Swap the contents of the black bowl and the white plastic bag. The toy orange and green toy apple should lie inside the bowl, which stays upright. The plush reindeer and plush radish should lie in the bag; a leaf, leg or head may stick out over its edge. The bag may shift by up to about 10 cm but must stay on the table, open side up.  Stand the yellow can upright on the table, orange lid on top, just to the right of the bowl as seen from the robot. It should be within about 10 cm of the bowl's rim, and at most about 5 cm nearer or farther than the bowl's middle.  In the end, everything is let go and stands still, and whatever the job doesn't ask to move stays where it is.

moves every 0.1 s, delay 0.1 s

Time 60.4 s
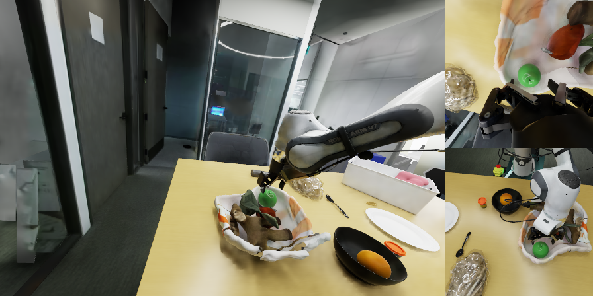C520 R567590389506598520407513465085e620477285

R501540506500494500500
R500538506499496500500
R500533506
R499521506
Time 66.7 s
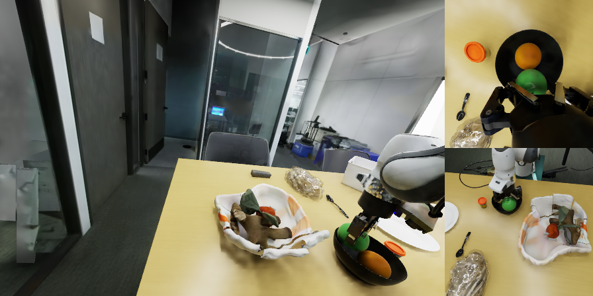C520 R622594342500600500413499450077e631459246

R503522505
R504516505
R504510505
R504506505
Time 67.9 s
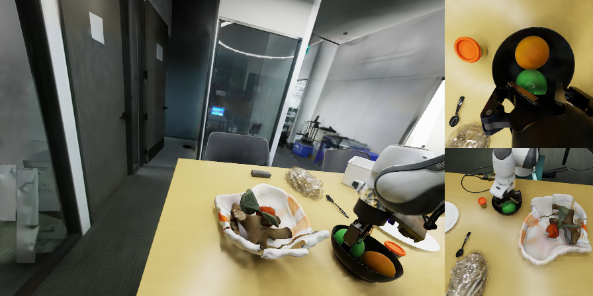C520 R623600343500600500414500449077e632460252

hold
hold
hold
hold
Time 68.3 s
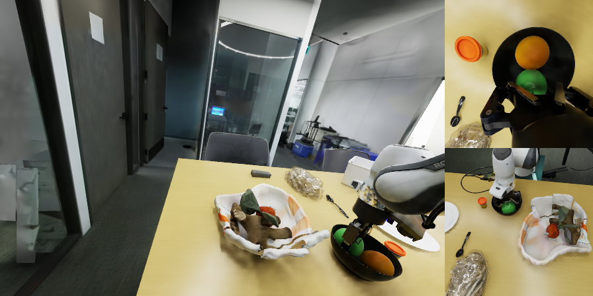C520 R623600343500600500414500450077e632461253

hold
R500500499500500500514
R500500499500500500508
R500500499500500500508
hold
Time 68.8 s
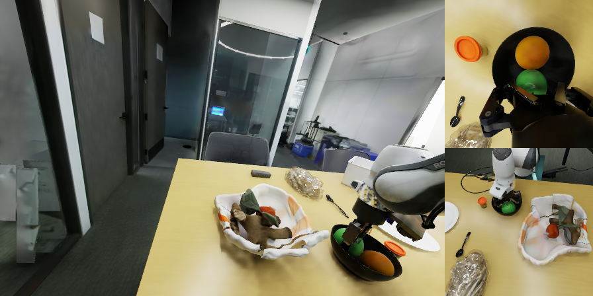C520 R623600343500600500414500450083e632461253

R500498500
R500497500
R500497500
R500497500
R500498500
R500498499
R500498499
R500486499
R500475499
R499459498
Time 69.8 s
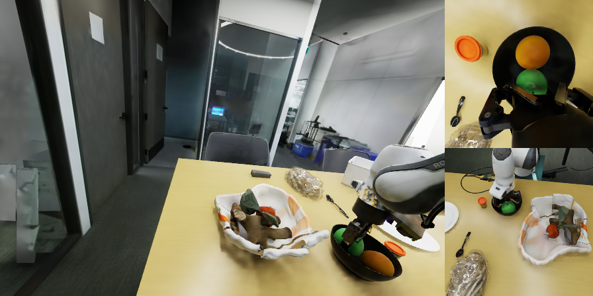C520 R623600344500600500413500450085e632460252

R499447496
R498433495
R497424494
R495425494
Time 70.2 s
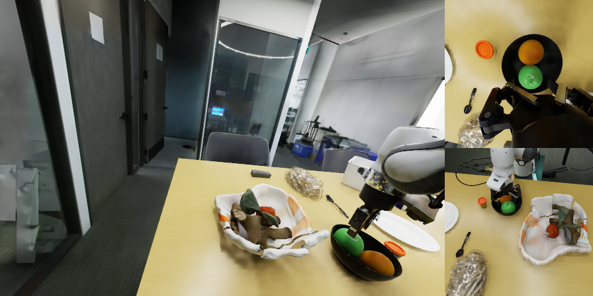C520 R624585345502600501413503450085e631459242

R494430493499500503500
R493445493498499503500
R493458494498499504500
R493477495497498504500
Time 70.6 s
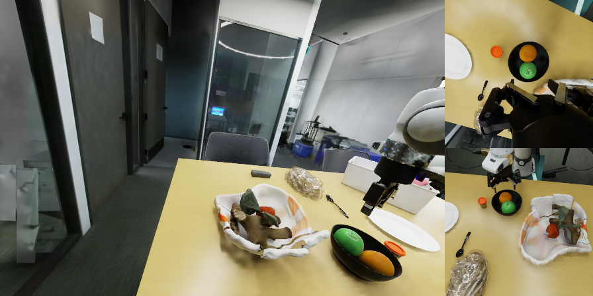C520 R625564344503600502413504451085e631459230

R493490496497498504500
R493499496497498504500
R493502497497498503500
R493502497497498503500
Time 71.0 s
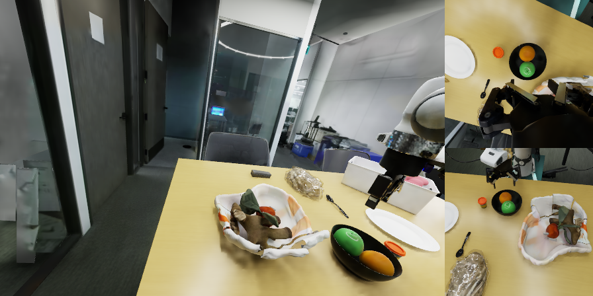C520 R625560344503600502412504452085e631459228

R493502497497497503500
R494501498498498503500
R496501500498498502500
R498500501
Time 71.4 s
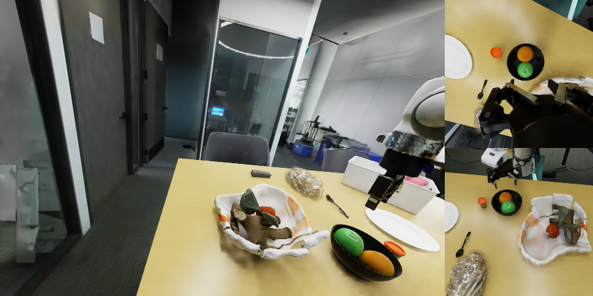C520 R624560343501600501413501451085e631459228

R499500502
R500501502
hold
hold
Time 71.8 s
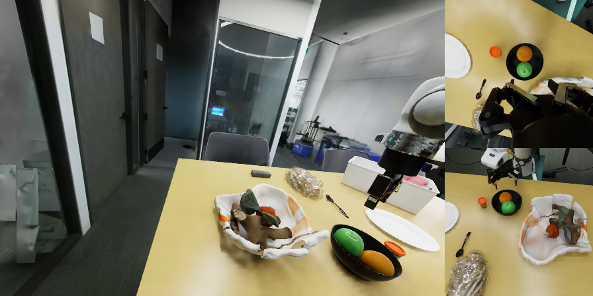C520 R623560343500600499414500450085e631459229

hold
hold
hold
hold
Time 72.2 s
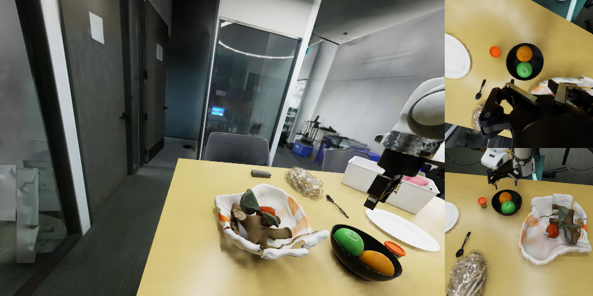C520 R623560343500600499414500450085e631459229

hold
hold
hold
hold
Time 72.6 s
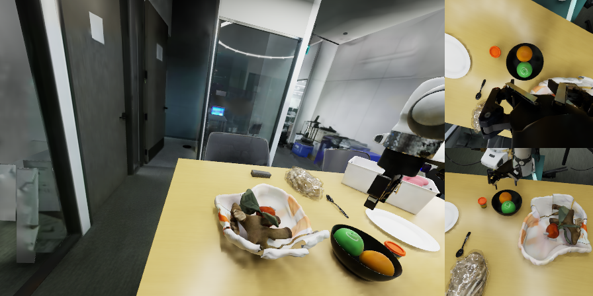C520 R623560343500600499414500450085e631459229

hold
hold
hold
hold
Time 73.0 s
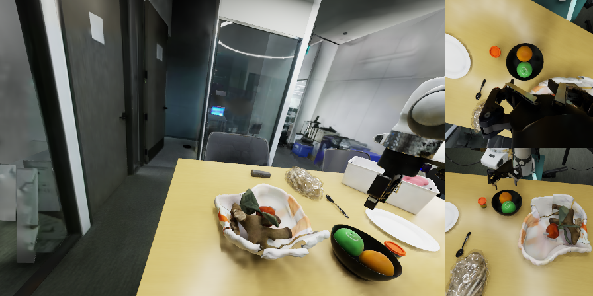C520 R623560343500600499414500450085e631459229

done
